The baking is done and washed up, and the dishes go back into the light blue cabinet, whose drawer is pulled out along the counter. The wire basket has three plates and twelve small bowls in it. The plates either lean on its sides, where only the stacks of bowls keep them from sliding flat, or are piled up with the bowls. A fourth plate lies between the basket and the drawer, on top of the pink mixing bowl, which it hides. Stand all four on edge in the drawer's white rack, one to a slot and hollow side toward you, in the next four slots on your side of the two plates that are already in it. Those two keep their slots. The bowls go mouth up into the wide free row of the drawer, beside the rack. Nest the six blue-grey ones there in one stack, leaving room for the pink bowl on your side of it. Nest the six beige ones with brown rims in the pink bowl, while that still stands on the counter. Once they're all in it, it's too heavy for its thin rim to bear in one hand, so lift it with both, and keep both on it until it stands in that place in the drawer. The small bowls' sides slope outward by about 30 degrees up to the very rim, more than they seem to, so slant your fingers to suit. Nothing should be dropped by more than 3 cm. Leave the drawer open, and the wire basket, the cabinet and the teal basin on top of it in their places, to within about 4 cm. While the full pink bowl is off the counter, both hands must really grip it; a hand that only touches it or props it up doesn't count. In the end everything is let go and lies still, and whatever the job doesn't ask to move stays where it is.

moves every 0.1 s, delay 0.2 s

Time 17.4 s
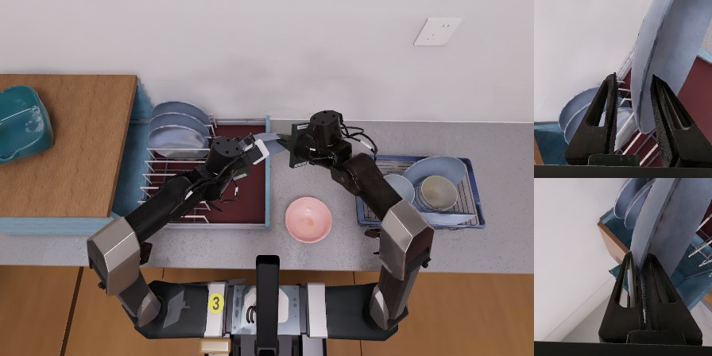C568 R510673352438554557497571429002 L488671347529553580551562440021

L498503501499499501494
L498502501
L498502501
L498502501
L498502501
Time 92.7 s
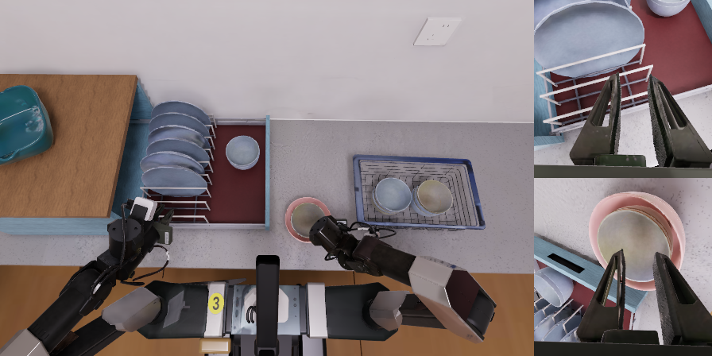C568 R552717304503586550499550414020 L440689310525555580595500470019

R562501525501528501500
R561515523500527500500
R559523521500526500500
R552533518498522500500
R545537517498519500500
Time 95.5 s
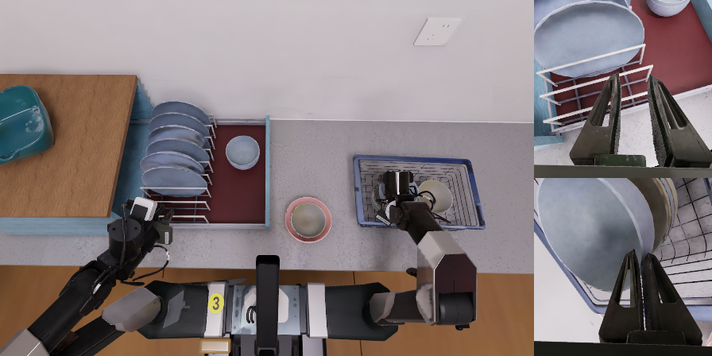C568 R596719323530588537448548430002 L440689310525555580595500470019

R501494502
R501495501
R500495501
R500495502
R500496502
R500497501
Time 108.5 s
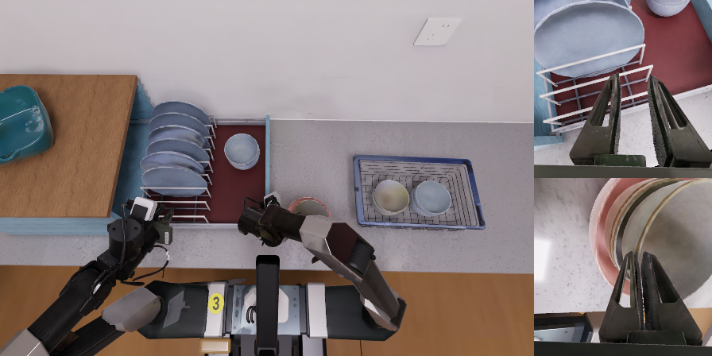C568 R525732311537585538583452528002 L440689310525555580595500470019

R501503499500500499514
R500502499500500499511
R500503499499500500507
R500503498
R500503499
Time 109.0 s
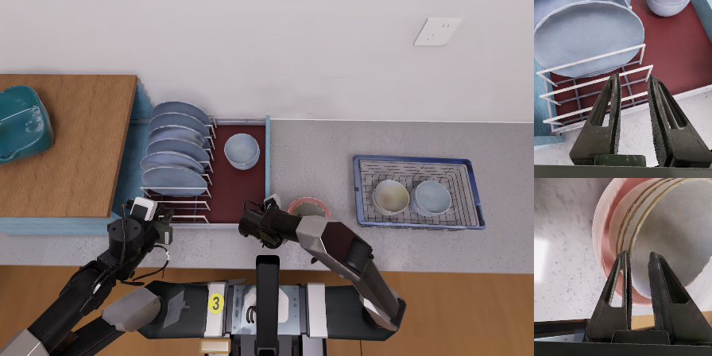C568 R525735311537584538582451528013 L440689310525555580595500470019

R500502499
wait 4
R498490497
R495479495
R502466495500500500507
R509457496500499500507
R532461503499499500500
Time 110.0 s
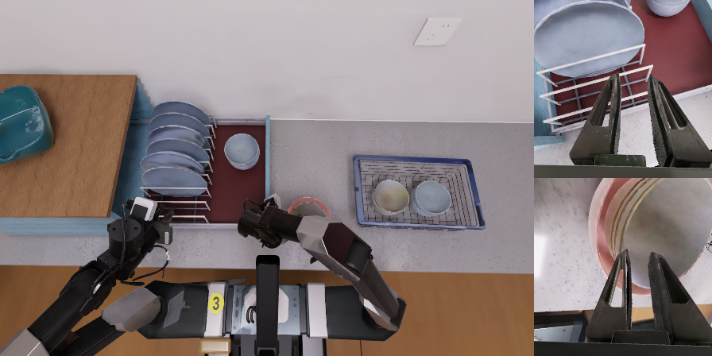C568 R525730309539585536582450529014 L440689310525555580595500470019

R549470509498499501500
R563477513498501501500
R564479513499502501500
R566482513499502501500
R566486513499502501500
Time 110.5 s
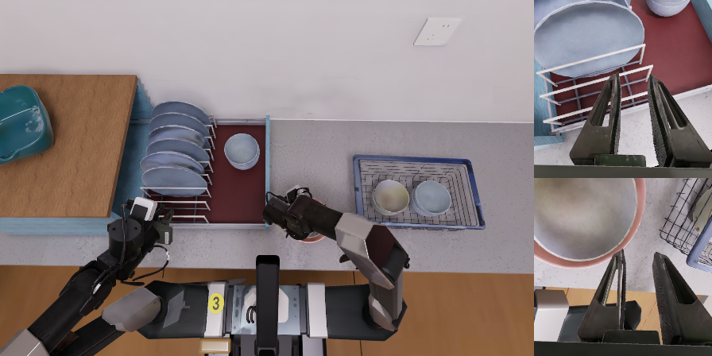C568 R544717311540585534578449535019 L440689310525555580595500470019

R567492512500503501500
R567496512500503501500
R568501511499503500500
R568504511500504500500
R567510510500504499500
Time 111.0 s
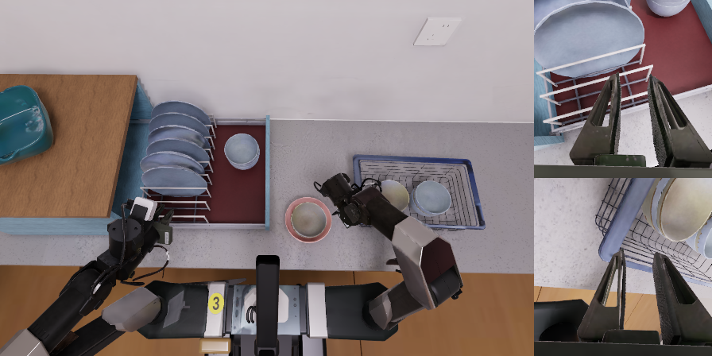C568 R575715317541586531576450541019 L440689310525555580595500470019

R567514510499504499500
R566519509498503499500
R565521509498504498500
R559527508498504498500
R554531508497503499500
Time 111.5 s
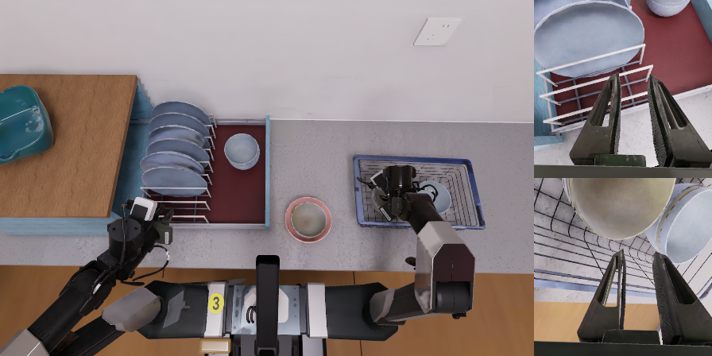C568 R606721323542586529574449543019 L440689310525555580595500470019

R535528504497502500500
R520522502498503500500
R506512501
R502505502
R501502501
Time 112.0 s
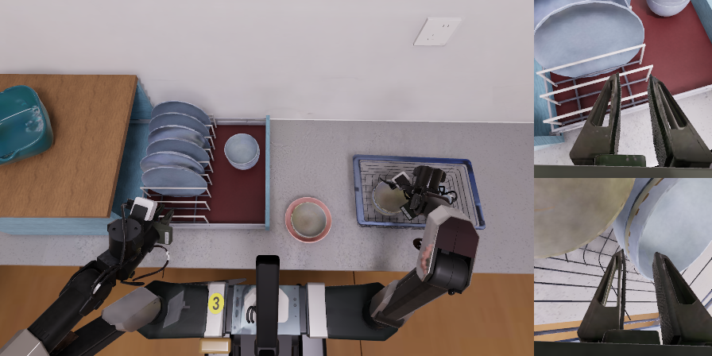C568 R623732325544586526575449543019 L440689310525555580595500470019

hold
hold
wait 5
R501505502500500503500
R503510503499499505500
R505509501498500503493
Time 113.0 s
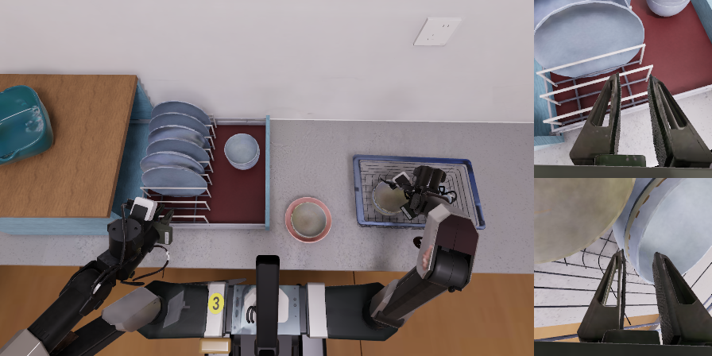C568 R624733326543586525575450543019 L440689310525555580595500470019

R504506501499501501493
R501501501500500500484
R500499500500500500487
hold
hold
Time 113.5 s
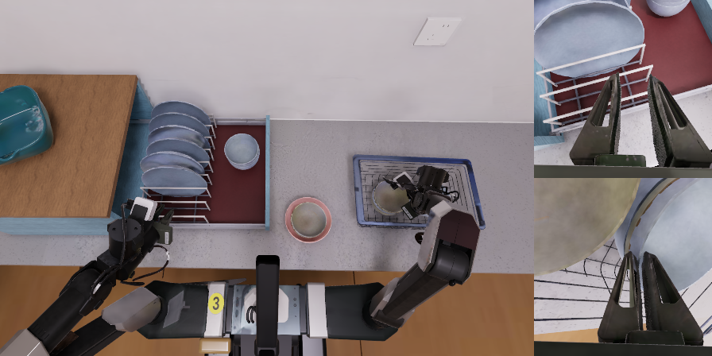C568 R625736326540588525577453544003 L440689310525555580595500470019

R499490500
R499483500
R500472501
R500462503
R502456505504500498499
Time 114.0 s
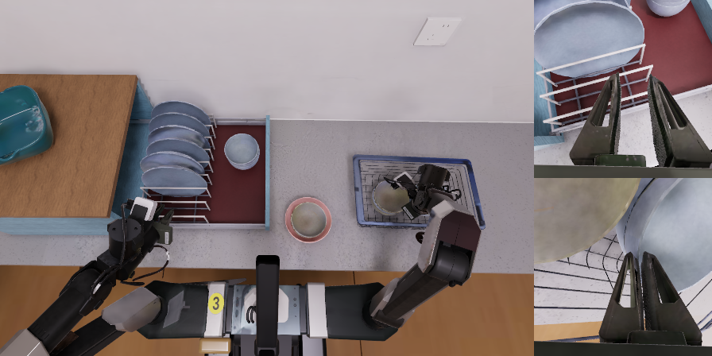C568 R624733325539590521577456545002 L440689310525555580595500470019

R502454505504500498499
R502462503504500498499
R502470503504500498499
R501482502
R501490502
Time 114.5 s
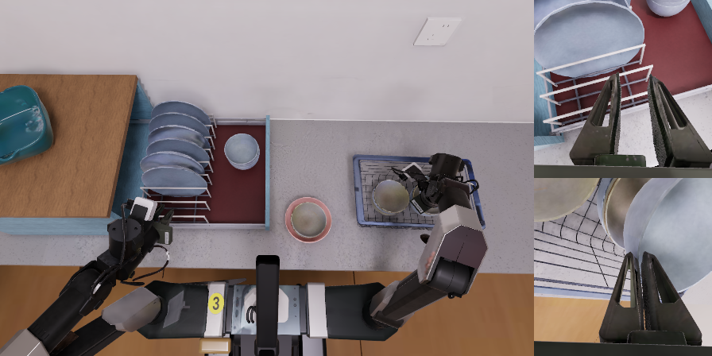C568 R624718326539589523577455545002 L440689310525555580595500470019

R501494501
R501495501
R501495501
R501495501
R501495501
R501497501
R501498501
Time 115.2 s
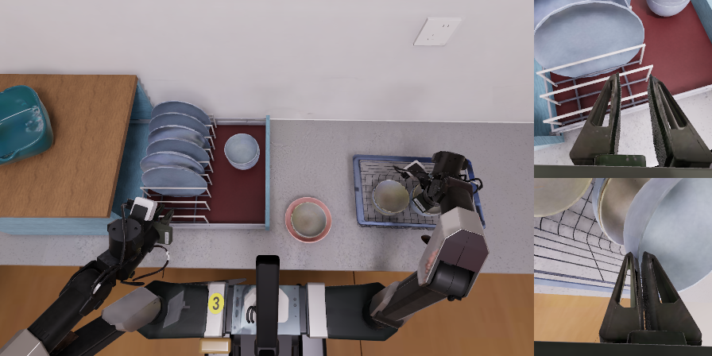C568 R624715326539589524577454545002 L440689310525555580595500470019

hold
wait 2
R487493503500496500499
R475487507501492501499
R454480512503486501499
R441475515504482501499
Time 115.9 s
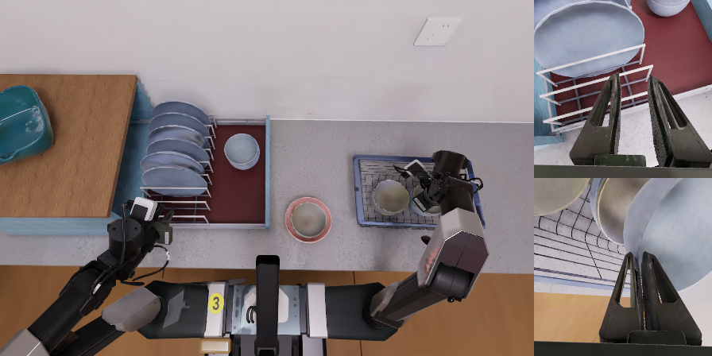C568 R622713327539588525576453546002 L440689310525555580595500470019

R433475516503479501499
R432476516504479501499
R431481516503479501499
R431483515503479501499
R430488516502479501499
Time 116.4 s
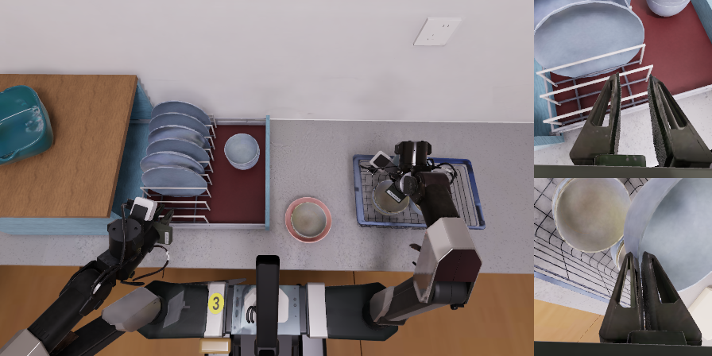C568 R596702334529587540560451563002 L440689310525555580595500470019

R429493516502478501499
R428499516502478501499
R428502516501478500499
R428506516501478500499
R428510516502479500499
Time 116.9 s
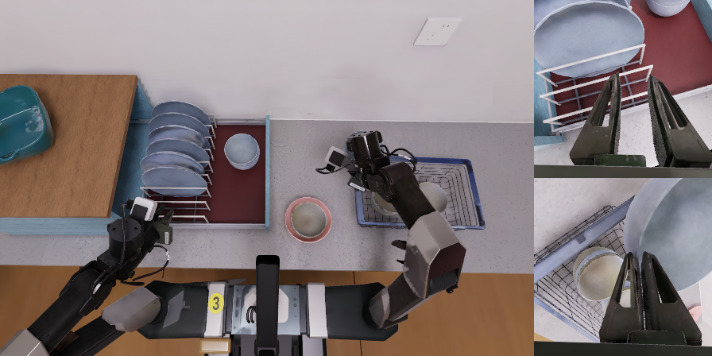C568 R564695343512584554537446576002 L440689310525555580595500470019

R428516515502479500499
R427518515502479500499
R428522514501479500499
R429525514501479500499
R431529513501480500499
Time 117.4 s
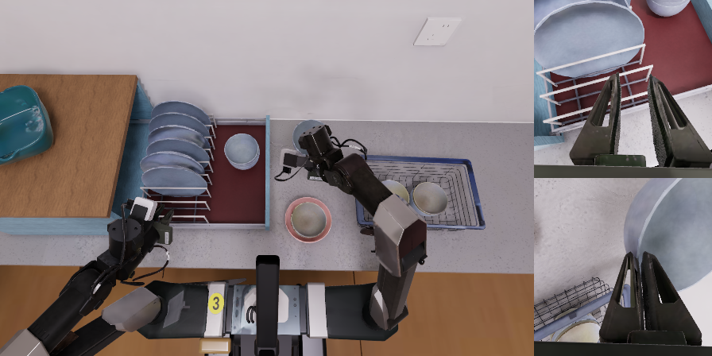C568 R532697351492580560510441580002 L440689310525555580595500470019

R432532513501481500499
R432535513501481500499
R432537513501481500499
R447546509499485498499
R461556504497490497499
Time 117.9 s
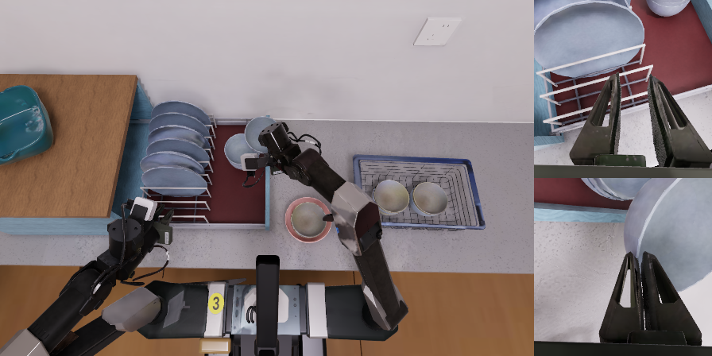C568 R501706360472576558484437576002 L440689310525555580595500470019

R480555500495495495499
R491547498494497496499
R496526497496498498499
R497510498
R497501498500499500514
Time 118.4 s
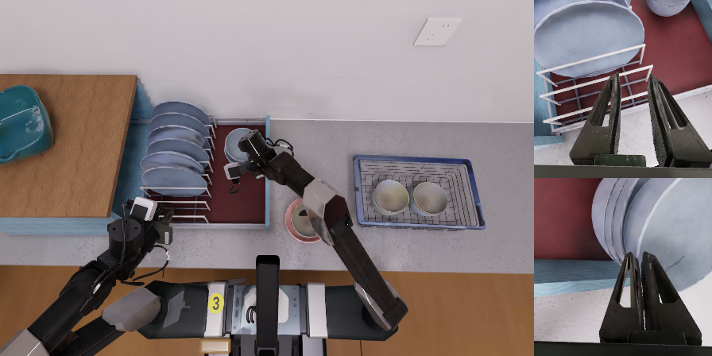C568 R489726362469580551472441576002 L440689310525555580595500470019

R497501498500499500511
R498503497499499500507
R500506496
R500505497
R500503498
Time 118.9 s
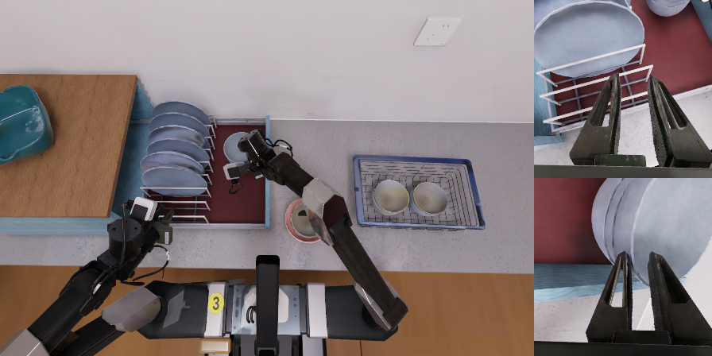C568 R489726362468580551472440575012 L440689310525555580595500470019

R500502499
R500503499
R500502499
hold
R500491499501500501508
R500481499502500502508
R509468496502504505500
R516458494502508508500
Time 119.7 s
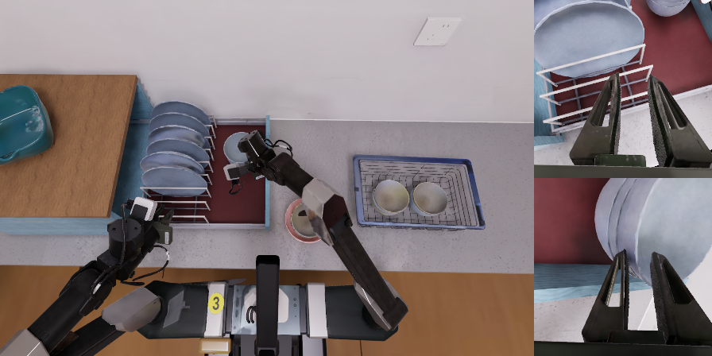C568 R489726362468580551472441576018 L440689310525555580595500470019

R533464491497514510500
R545475489493519512500
R555486489490522511500
R555488489489523511500
R554487489490522511500
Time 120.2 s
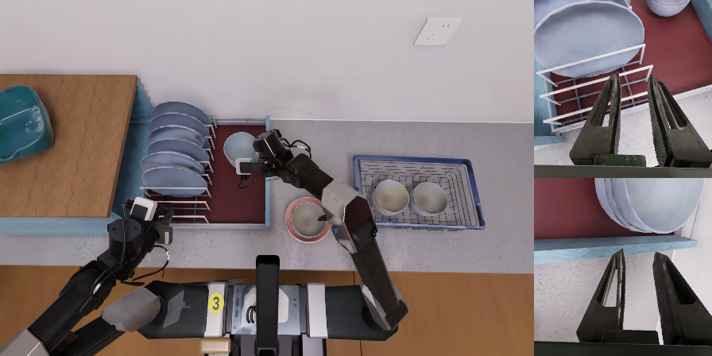C568 R501716357468580551498445584020 L440689310525555580595500470019

R553489490490522511500
R554491490490522511500
R554493490490522510500
R554494489490523510500
R553495489489523510500
